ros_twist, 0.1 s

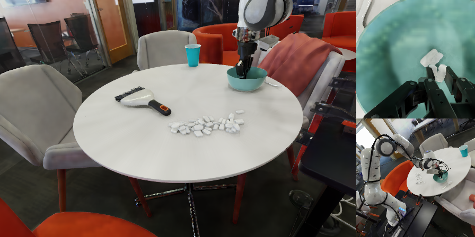R 531 -135 39, -3 0 -100, -8 100 0, 21. Camera 184 625 371, 60 -58 -55, -73 -68 -7

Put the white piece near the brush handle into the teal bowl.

twist: {linear: {x: 0.000, y: 0.000, z: 0.000}, angular: {x: -0.03, y: 0.04, z: -0.02}}
gripper: {position: 0.000}
